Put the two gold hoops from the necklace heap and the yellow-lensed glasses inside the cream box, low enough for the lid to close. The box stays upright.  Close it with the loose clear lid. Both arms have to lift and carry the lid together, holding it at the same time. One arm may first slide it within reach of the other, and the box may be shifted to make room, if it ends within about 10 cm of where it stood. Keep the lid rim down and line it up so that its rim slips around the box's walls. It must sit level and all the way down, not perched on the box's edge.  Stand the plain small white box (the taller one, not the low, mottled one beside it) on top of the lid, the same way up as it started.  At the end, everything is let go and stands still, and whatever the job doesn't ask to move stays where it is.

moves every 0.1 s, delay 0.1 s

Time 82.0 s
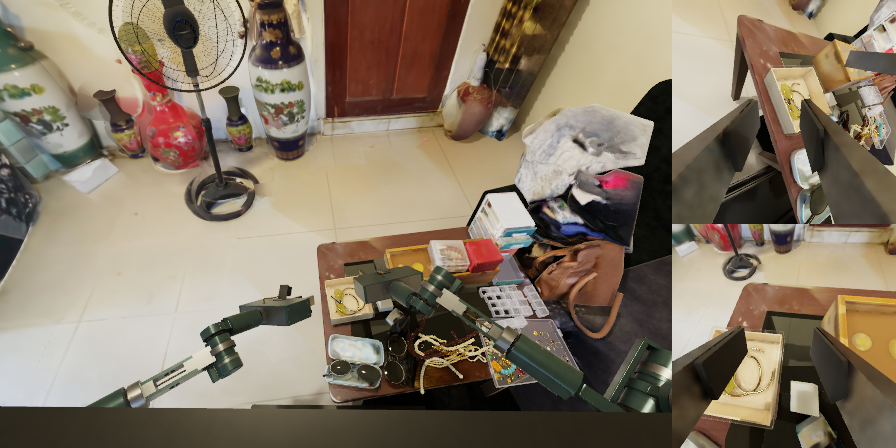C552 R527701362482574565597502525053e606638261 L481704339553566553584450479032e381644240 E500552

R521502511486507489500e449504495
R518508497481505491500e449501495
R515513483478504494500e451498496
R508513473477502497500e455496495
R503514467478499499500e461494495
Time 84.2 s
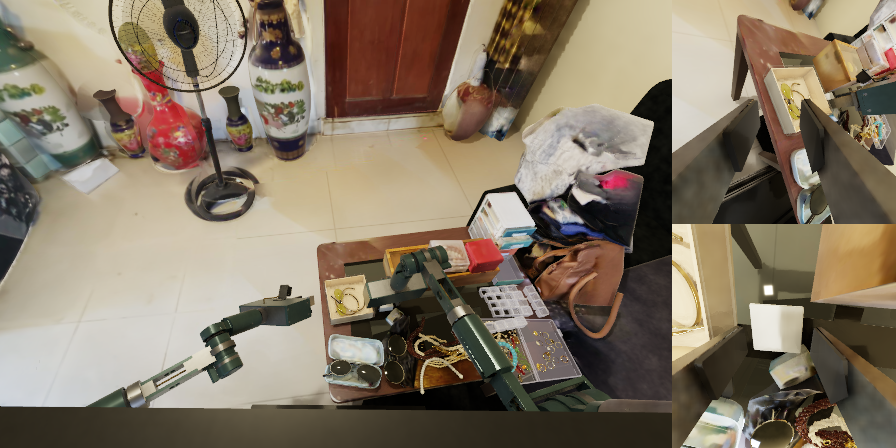C552 R537725344497599513598500521053e576637259 L481704339553566553584450479032e381644240 E500552

R501504505500500499495
R500501501500500500495
R500500500500500500494
R500501500500500500494
R500501500500500500494
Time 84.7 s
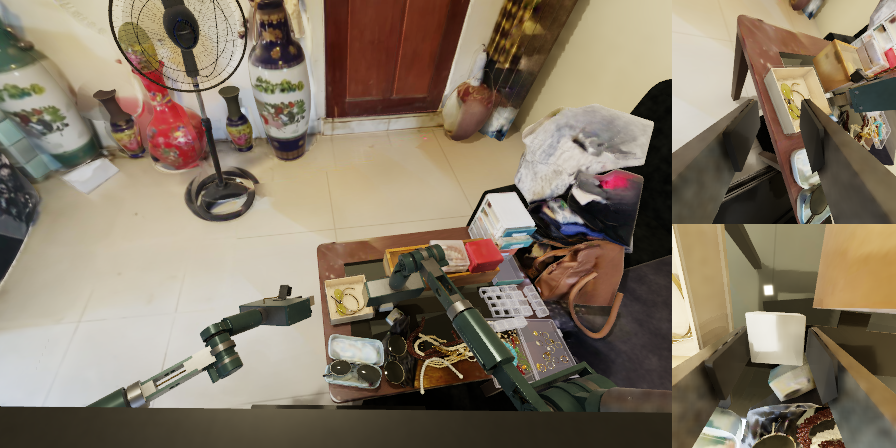C552 R537726346497599513598500520043e578637262 L481704339553566553584450479032e381644240 E500552

R500500500500500500494
R500500500500500500494
R500501500500500500494
R500501500500500500494
R500500500500500500494
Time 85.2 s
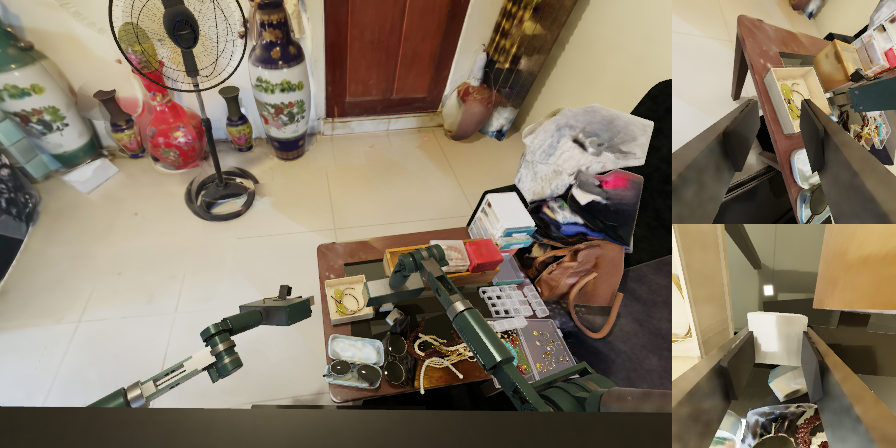C552 R537726346497599513598500520034e578637262 L481704339553566553584450479032e381644240 E500552

R500500500500500500495
R499500500500500500495
R500494500500500500507
R501489500
R500477501
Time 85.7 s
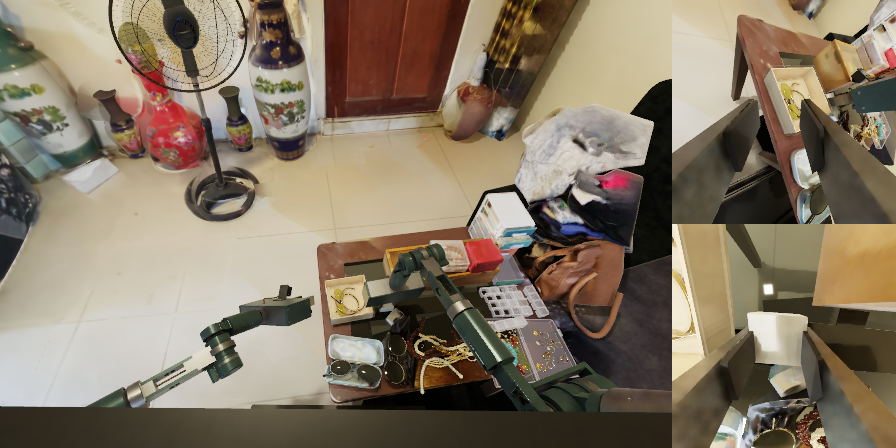C552 R537724346498599513598500521034e579637262 L481704339553566553584450479032e381644240 E500552

R501468501
R500474502e511501504
R501484501e512501506
R503493501
R500498501
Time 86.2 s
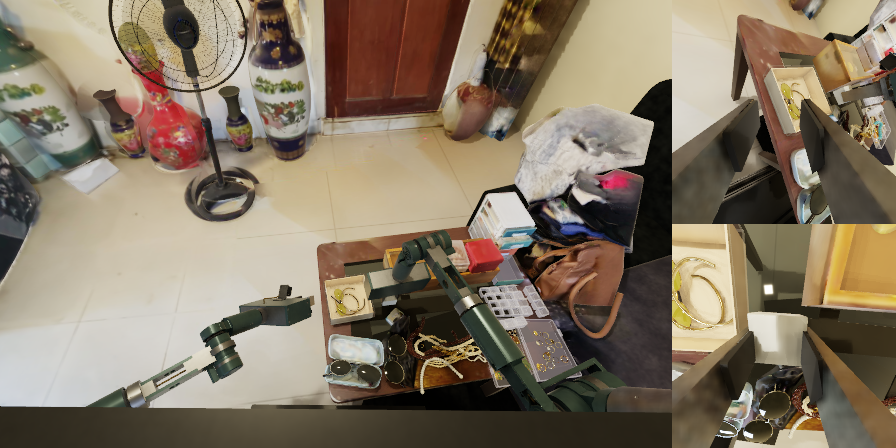C552 R537713346497599513598500521034e581637263 L481704339553566553584450479032e381644240 E500552

hold
hold
R495500501
R490500501
R477499502
R468499503
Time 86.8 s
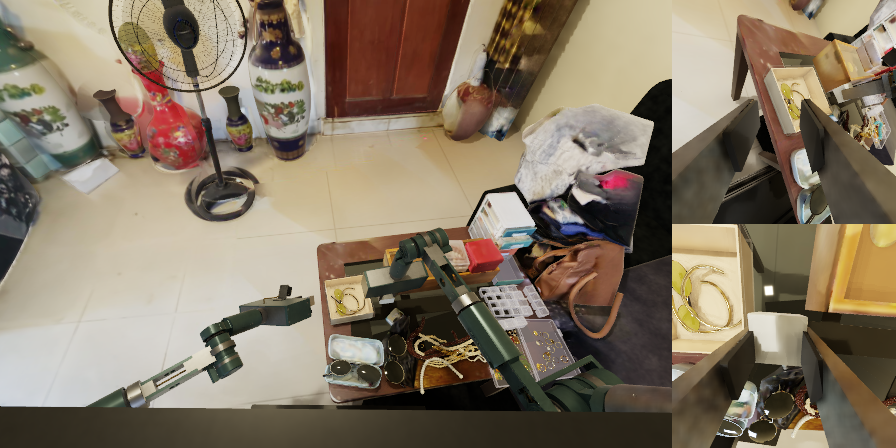C552 R534713346498599513598499520034e580636264 L481704339553566553584450478032e381644240 E500552

R477499502e494492514
R477499502e495491515
R471500504
R468498503
R472501503
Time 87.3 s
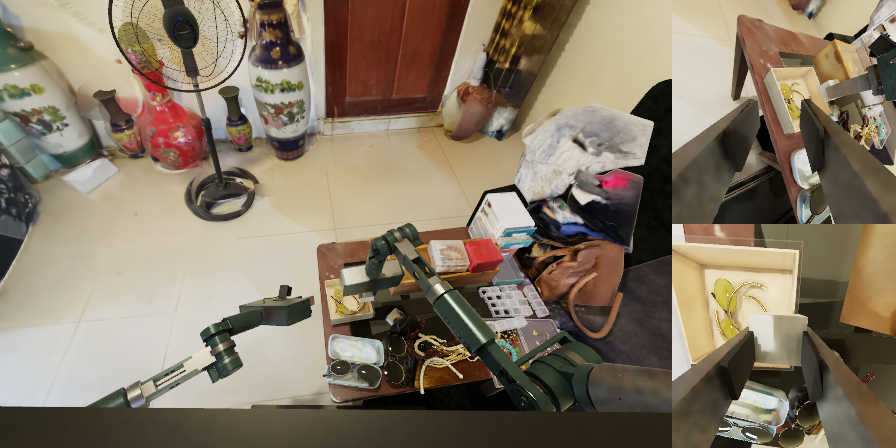C552 R518713348497599513598500521034e572631271 L481704339553566553584450479032e381644240 E500552

R475505503e488485517
R484506501e497489515
R497506502
R500504500500500500521
R500502500500500500521
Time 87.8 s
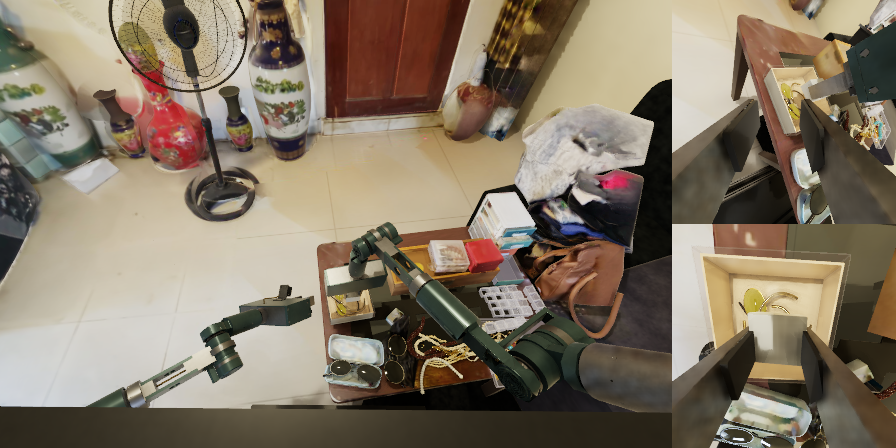C552 R512715348497599513598500521047e568626275 L481704339553566553584450479032e381644240 E500552

R500501500500500500507
hold
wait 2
R500494500
R500488500
R500477501
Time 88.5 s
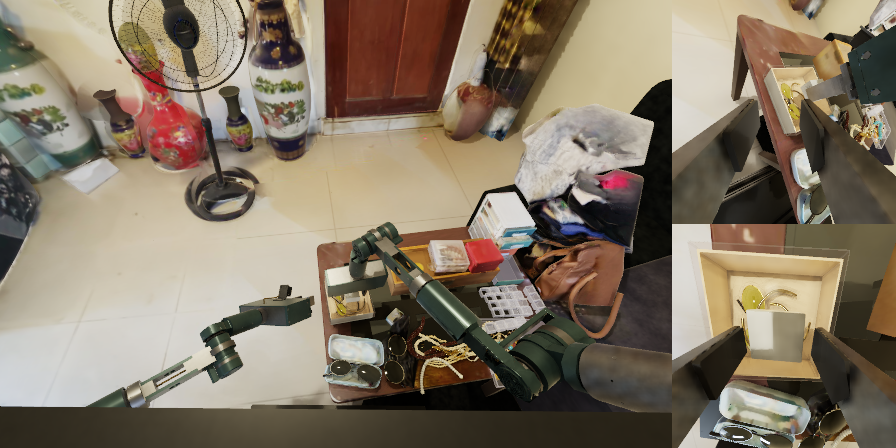C552 R512713348498599513598500521054e569626276 L481704339553566553584450478032e381644240 E500552

R500468500e512500507
R499474501e513499510
R501482503
R501492501
hold
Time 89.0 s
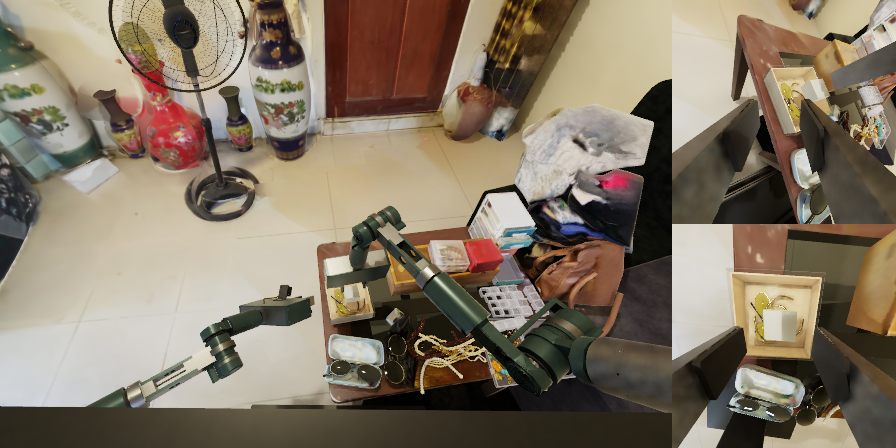C552 R511702348497599513598500521054e573627277 L481704339553566553584450478032e381644240 E500552

hold
hold
hold
hold
hold
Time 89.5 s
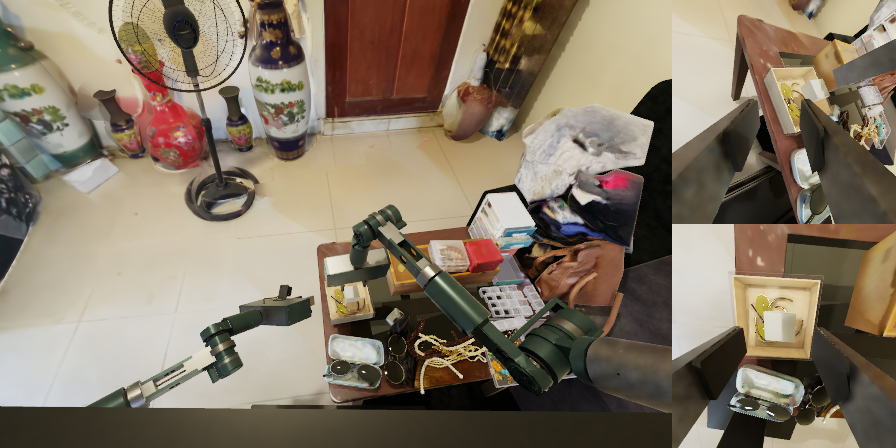C552 R512702348497599513598500521054e573627277 L481704339553566553584450478032e381644240 E500552

hold
hold
hold
hold
hold
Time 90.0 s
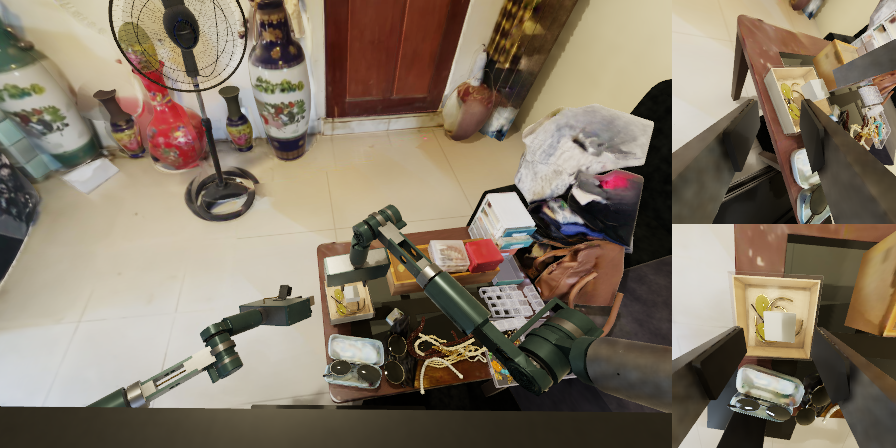C552 R512702348497599513598500521054e573627277 L481704339553566553584450478032e381644240 E500552

hold
hold
hold
hold
hold
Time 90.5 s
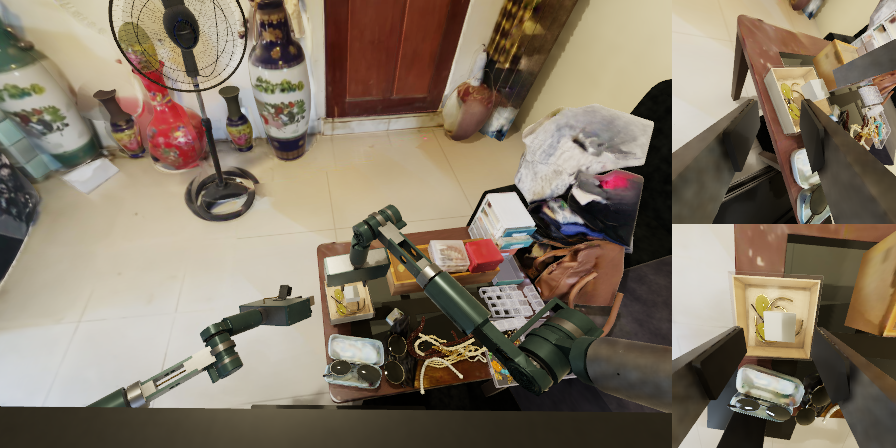C552 R512702348497599513598500521054e573627277 L481704339553566553584450478032e381644240 E500552

done
